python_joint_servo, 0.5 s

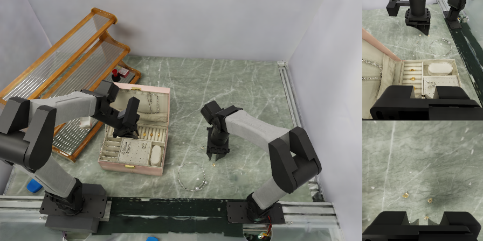R joints 31 91 55 -52 1 38, 188 -161 35, 5 1 -100, -11 -99 -2, 20. L joints -14 91 47 -33 47 75, 240 130 106, -8 -74 -67, -99 12 -2, 7. Camera -183 -2 922, 52 -3 -85, 1 -100 4
right.servo_j([0.549, 1.580, 0.962, -0.901, 0.016, 0.656])
right.gripper.move(0.020)
left.servo_j([-0.252, 1.596, 0.824, -0.582, 0.812, 1.304])
left.gripper.move(0.007)

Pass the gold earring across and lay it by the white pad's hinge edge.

right.servo_j([0.548, 1.594, 0.914, -0.877, 0.013, 0.637])
right.gripper.move(0.019)
left.servo_j([-0.280, 1.615, 0.766, -0.515, 0.810, 1.263])
left.gripper.move(0.004)
